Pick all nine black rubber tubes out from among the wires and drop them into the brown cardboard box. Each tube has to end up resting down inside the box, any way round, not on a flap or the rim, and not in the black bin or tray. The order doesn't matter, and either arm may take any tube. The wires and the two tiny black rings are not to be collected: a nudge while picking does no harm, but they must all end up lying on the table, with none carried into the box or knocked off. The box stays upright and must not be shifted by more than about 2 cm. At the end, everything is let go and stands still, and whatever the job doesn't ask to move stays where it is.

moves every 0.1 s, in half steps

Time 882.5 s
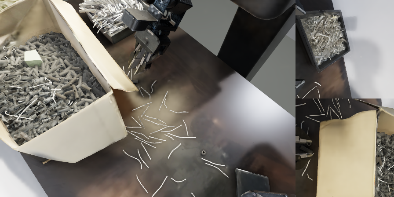C563 R490642346454580463437500578021e509575448 L541622237427558462456503590106e627582328

R511558499504522493500
R501528498503514497500
R498508499
hold
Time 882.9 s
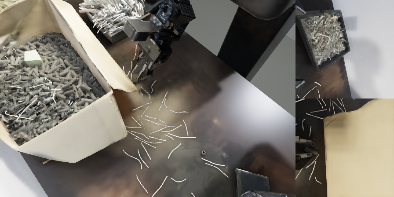C563 R491647346453582468444500583021e514577445 L541622237427558462456503590106e627582328

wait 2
R493512496
R488524493
R486524491
R486520491
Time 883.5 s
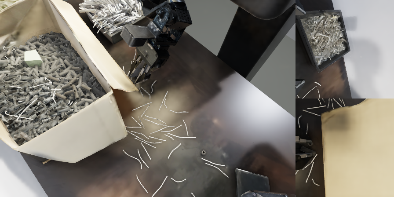C563 R490651345453582468444500583021e514578443 L541622237427558462456503590106e627582328

R490514494
R494508498
R497502497500500500479
R498502499500500500479
